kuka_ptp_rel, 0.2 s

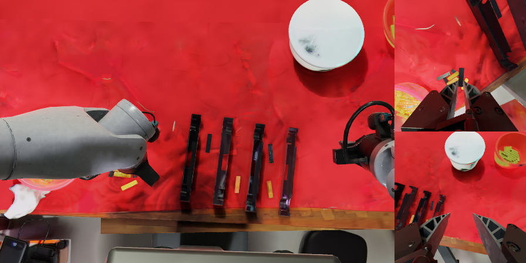R joints -93 -24 37 -105 78 22 -29, 261 -283 163, 33 5 -94, 15 -99 0, 43. L joints 51 -56 15 -79 -85 43 27, 209 156 62, -8 4 -100, -66 -75 2, 9. Camera 98 14 1086, 19 1 -98, 4 -100 0

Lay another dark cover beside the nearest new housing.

R: GRIP(44.4)
L: PTP_REL {A1 2.20, A2 -5.24, A3 -6.88, A4 6.07, A5 -11.95, A6 0.56, A7 8.37}
L: GRIP(4.2)
